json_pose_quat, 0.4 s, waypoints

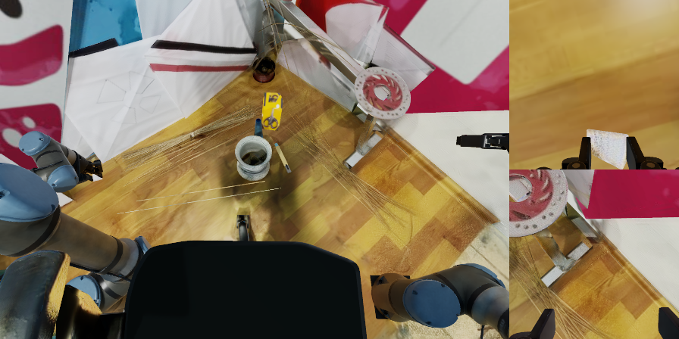R 382 -544 425, 49 -2 -87, -1 -100 1, 88. L 427 660 12, 0 0 -100, -41 91 0, 34. Camera 73 3 986, 37 1 -93, 1 -100 0
{"right": {"position": [0.382, -0.544, 0.425], "rotation": [0.008, 0.967, -0.005, 0.254], "gripper": 0.088}, "left": {"position": [0.427, 0.660, 0.012], "rotation": [0.002, -0.210, 0.978, -0.001], "gripper": 0.034}}

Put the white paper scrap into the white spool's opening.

{"left": {"position": [0.427, 0.660, 0.038], "rotation": [0.002, -0.211, 0.978, -0.001], "gripper": 0.026}}
